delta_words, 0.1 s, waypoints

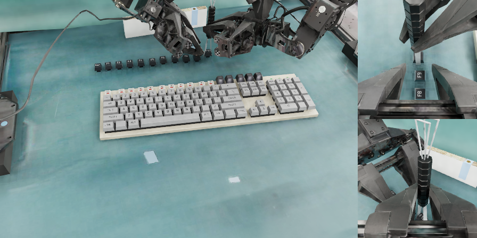R 72 393 644, -79 13 59, 60 1 80, 11. L 49 445 635, 74 66 12, 17 -1 -98, 32. Camera 487, 1 74 67, 100 -1 0

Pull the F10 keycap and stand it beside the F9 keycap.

R near 1 cw 1 close 11 L right 1 up 4 tipaway 0 open 1
